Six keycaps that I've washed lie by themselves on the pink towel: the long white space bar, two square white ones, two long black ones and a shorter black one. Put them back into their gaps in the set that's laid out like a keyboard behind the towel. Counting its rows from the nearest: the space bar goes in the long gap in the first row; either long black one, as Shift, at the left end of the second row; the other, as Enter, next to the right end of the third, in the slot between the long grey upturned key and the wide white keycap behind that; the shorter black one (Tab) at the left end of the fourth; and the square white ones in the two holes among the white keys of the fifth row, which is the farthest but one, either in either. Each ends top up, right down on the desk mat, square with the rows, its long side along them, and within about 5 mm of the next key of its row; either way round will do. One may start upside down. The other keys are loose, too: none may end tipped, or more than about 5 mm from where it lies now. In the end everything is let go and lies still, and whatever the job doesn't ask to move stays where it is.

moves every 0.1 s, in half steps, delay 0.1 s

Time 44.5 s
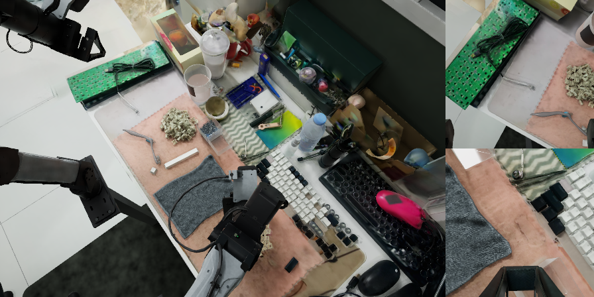C568 R517672292512579559599486498022 L420622365518588544592501460098

R577498594502586508500
R574500595503586507500
R575502590503586507500
R569520584503586507500
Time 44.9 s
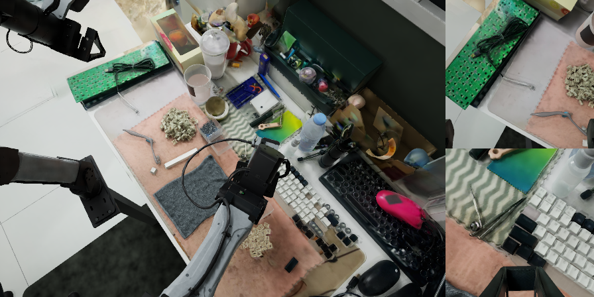C568 R527672308528580552592492462022 L420622365518588544592501460098

R569536581505586503500
R555562562505582503500
R544578546506578502500
R529574521503556499500
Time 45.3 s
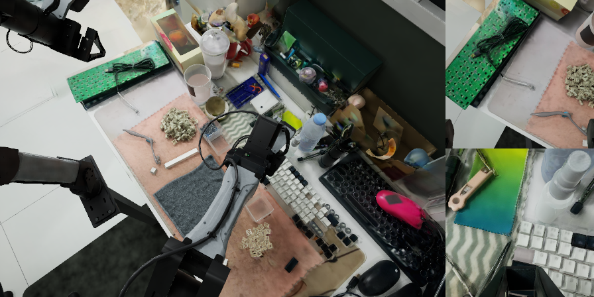C568 R536679321542582540572497431022 L420622365518588544592501460098

R519560510501536496500
R514528507503522492500
R511512509501514491500
R506510506498510492500
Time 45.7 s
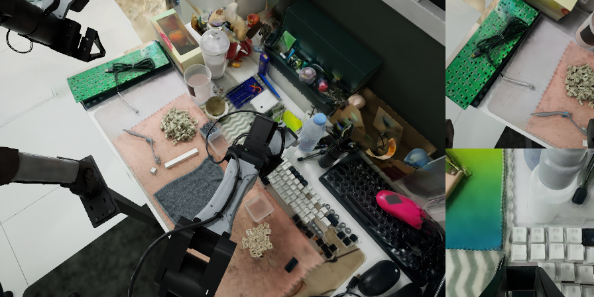C568 R538687322546582534560499420022 L420622365518588544592501460098

R502512504497508493500
R501512506497506493500
R501512506497506493500
R501512506496506495500
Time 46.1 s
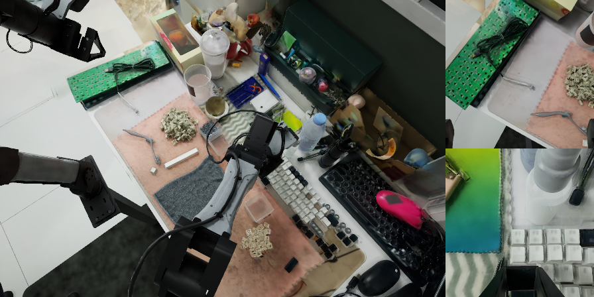C568 R539687322547581534559500419021 L420622365518588544592501460098

R501514506496506495500
R501512506496504495500
R501512506496504495500
R501514506496504495500
R501514506496504495500
R501514506496504495500
R501512506496504495500
R501514506496504495500
R501510506497504493500
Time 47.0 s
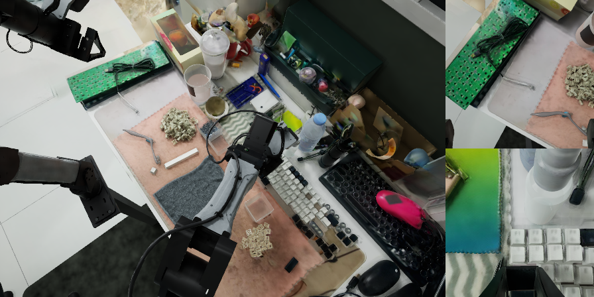C568 R539687322547582533558499419021 L420622365518588544592501460098

R503504507499504494500
R503504507499504494500
R504504505499504494500
R503504507499504494500
R501504506499504494500
R501504506499504494500
R501504506498504496500
R502504504498504496500
R503504507499504494500
R502510504
R501516503498502496500
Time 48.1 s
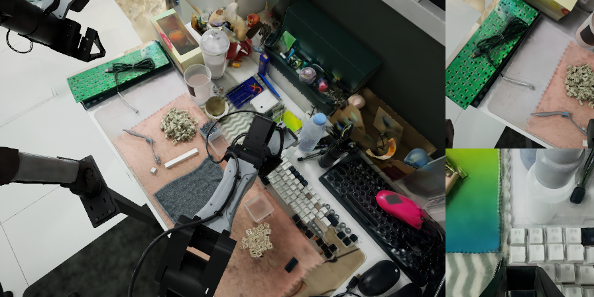C568 R539688322548581533558499419021 L420622365518588544592501460098

R497524501495502497500
R497530498493502500500
R495530497493502500500
R497526498494502498500
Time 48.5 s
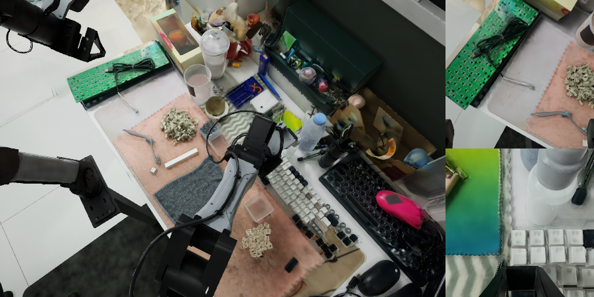C568 R539689323548581533558499419021 L420622365518588544592501460098

R498518499
R497516498
R498516499
R497516501
R498516499
R498516499
R498516499
R498516499
R497516498
R498514499
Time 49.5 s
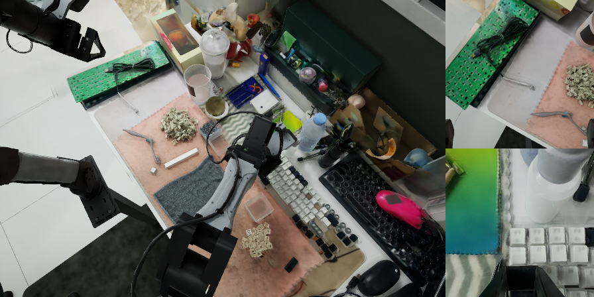C568 R539690322548582532558498419021 L420622365518588544592501460098

R500506500
R500504500
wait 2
R500508500
R499514497496502499500
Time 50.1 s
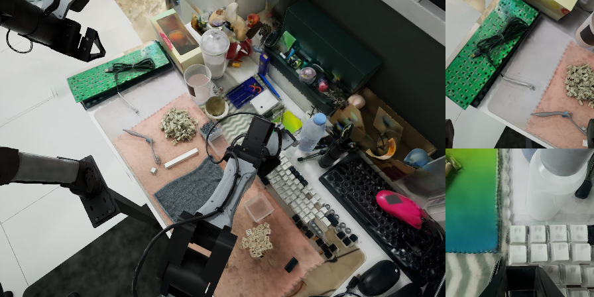C568 R538691322548582531558497419021 L420622365518588544592501460098

R498520496
R499516497
R499508497
hold
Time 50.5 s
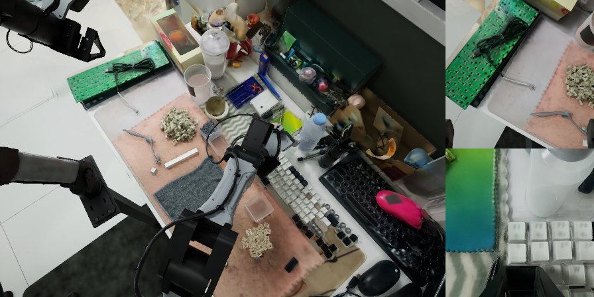C568 R538693322548583530558496419021 L420622365518588544592501460098

hold
hold
R500502500500502500504
hold
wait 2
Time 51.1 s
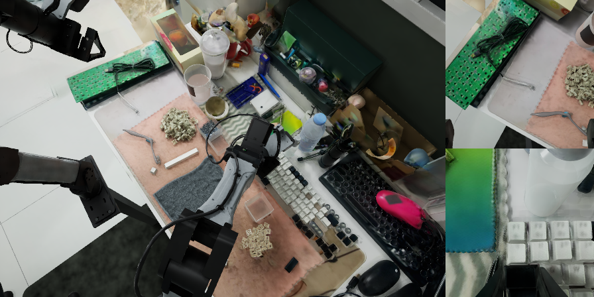C568 R538693322548582530557496418025 L420622365518588544592501460098

hold
hold
hold
hold
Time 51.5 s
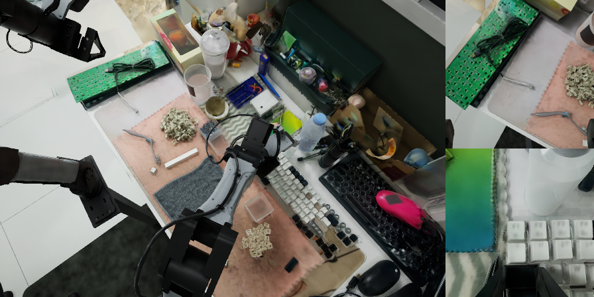C568 R538694322548583529557496418025 L420622365518588544592501460098

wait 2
R503470507505500496500
R506444513511500495500
R509416515515500491500
R510388518521500490500
R513362484517514492500
R517348449512530496500
